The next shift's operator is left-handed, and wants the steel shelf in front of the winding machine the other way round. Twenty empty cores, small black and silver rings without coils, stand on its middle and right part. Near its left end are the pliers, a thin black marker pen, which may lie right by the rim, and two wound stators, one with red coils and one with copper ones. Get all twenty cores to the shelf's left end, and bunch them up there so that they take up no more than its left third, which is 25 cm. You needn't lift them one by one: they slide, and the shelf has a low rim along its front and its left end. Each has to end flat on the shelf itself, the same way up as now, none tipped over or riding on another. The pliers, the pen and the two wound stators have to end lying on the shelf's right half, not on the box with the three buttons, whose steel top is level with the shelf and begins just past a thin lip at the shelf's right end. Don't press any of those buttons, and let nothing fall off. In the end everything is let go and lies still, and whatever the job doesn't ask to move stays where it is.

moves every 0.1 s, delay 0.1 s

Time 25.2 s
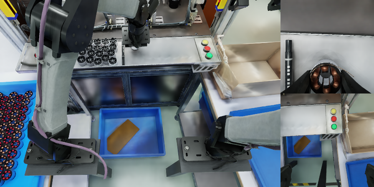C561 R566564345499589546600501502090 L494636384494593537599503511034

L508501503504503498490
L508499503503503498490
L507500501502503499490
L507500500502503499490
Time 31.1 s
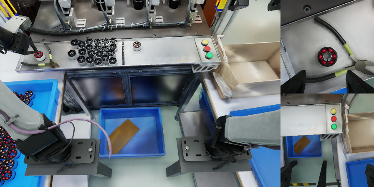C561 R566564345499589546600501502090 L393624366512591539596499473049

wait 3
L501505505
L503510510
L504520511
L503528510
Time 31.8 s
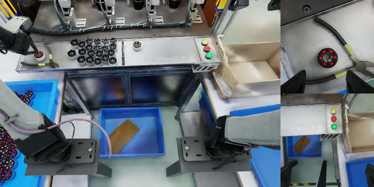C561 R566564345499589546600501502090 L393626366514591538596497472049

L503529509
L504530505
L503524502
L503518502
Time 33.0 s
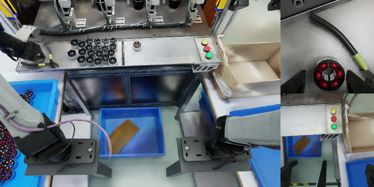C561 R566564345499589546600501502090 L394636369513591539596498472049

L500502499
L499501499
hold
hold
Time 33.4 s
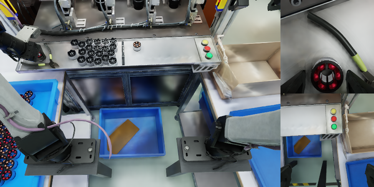C561 R566564345499589546600501502090 L394637369513591539596498473049

hold
hold
L500501499500500500471
L500500499500500500471
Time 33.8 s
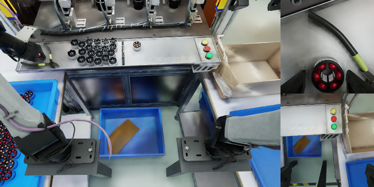C561 R566564345499589546600501502090 L394637369512591539596498473043

L500500500500500500484
L500500500500500500487
L500500500500500500487
L500500500500500500487
L500489500
L500478500
L501460500
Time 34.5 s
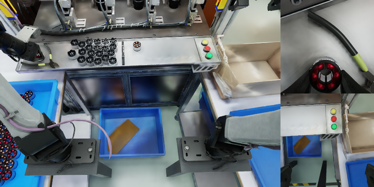C561 R566564345499589546600501502090 L394637368513591538596498473034

L500443502
L509444504503499502490
L519452505505498502490
L543469503503496501490
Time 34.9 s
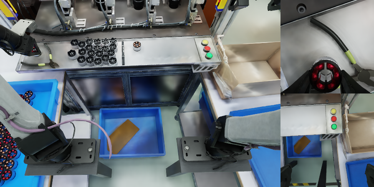C561 R566564345499589546600501502090 L395628369513592537596498473034

L561483499501493500490
L572487499501491500490
L574484504504488502490
L570480510507485503490
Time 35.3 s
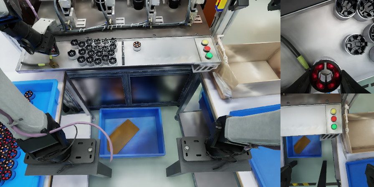C561 R566564345499589546600501502090 L418627366514594532596495474034

L569480512508484503490
L569481512508482502490
L569483511507481501490
L569483510507481501490
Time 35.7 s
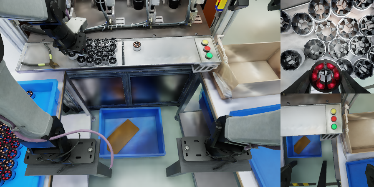C561 R566564345499589546600501502090 L445626366509594533598498479034

L569483510507481501490
L570483513507480500490
L571484515507480500490
L566488513505481500490
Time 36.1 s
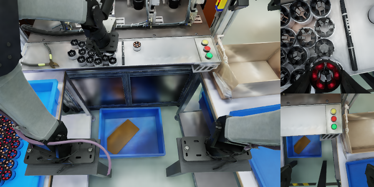C561 R566564345499589546600501502090 L472625366505593536599499488034

L560490509504481501490
L544494508504483501490
L532498507504485501490
L514509506503488501490
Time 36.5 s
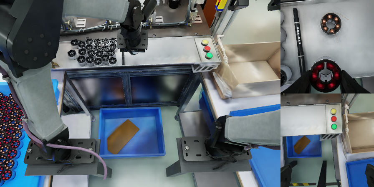C561 R566564345499589546600501502090 L495625367502593538600499498034

L504518507503491502490
L498522509504493501490
L498523510505495501490
L498517509505497500490
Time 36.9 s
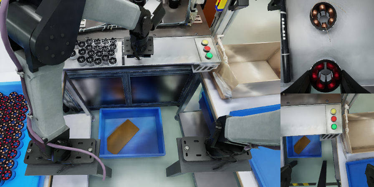C561 R566564345499589546600501502090 L497633366498593536600501505034

L499510511505497500490
L500500511506498500490
L500497510505498500490
L498497508504498501490
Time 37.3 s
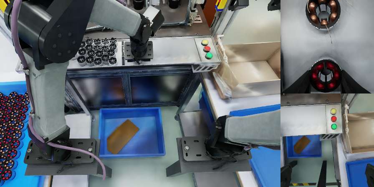C561 R566564345499589546600501502090 L498637367498593537600500506034

L497497507503498501490
L497497506503498501490
L497497506503498502490
L497497506503499502490
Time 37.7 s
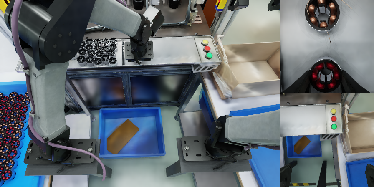C561 R566564345499589546600501502090 L498637367498592538600500506034

L497497504
L499497503
L500497503
L500498502
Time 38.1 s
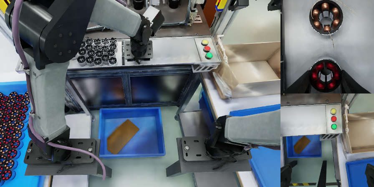C561 R566564345499589546600501502090 L497637368496592540600501507034

L501498501
L501498501
L501498501
L501498501
L501498500
L501498500
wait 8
L501499501500500499516
L501499501500500499516
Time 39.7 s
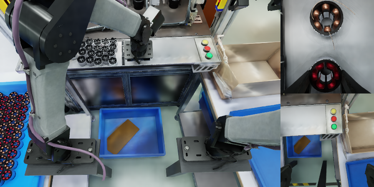C561 R566564345499589546600501502090 L497637368496592540600501507035

L501499500500500499513
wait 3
L501487500
L501474500
L500459500
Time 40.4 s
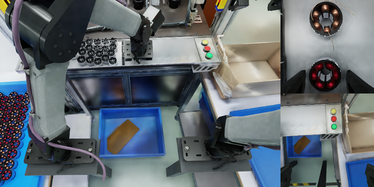C561 R566564345499589546600501502090 L497636369496592540600501507049

L497450498
L481464495500498501500
L466484491499497502500
L439502489499494504495
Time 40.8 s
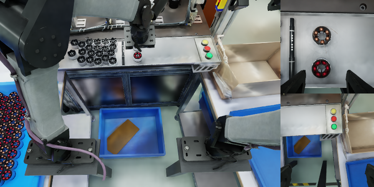C561 R566564345499589546600501502090 L498621371499589545600497508049

L419511489500492504495
L411509493503491503494
L413502499507491502500
L418499502510493501494
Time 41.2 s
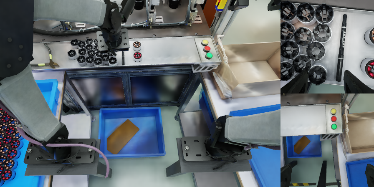C561 R566564345499589546600501502090 L471623367490590543598501520043

L419501502510494502500
L419502502509495502494
L419502503509495502500
L421501503509496502494
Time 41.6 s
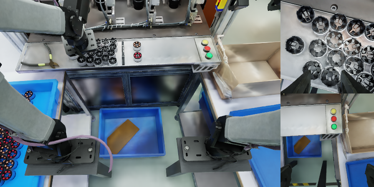C561 R566564345499589546600501502090 L442623366482585549594501533035

L422502503509497503500
L433501503508498503500
L443501504508499503500
L462503504505502502500
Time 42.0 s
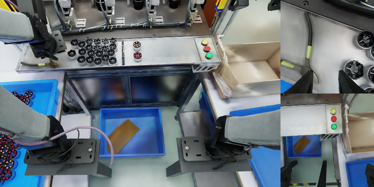C561 R566564345499589546600501502090 L415622366474581553590500543031

L476508503503503501500
L490511501500504500500
L498511501500503499500
L502510501
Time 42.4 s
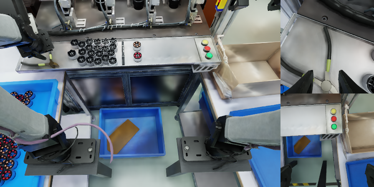C561 R566564345499589546600501502090 L406621367472577557590500544031

L502511500
L502512499
L502512498
L502511497
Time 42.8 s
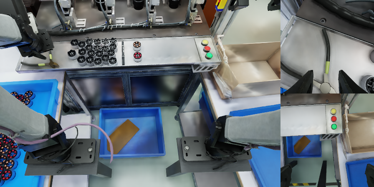C561 R566564345499589546600501502090 L406621367473577558590500543031

L501507497
L500503499
hold
hold
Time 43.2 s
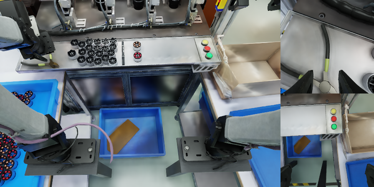C561 R566564345499589546600501502090 L406623367474578557591499542031

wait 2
L498500501499501500500
L496500503
L497500503
L498497504
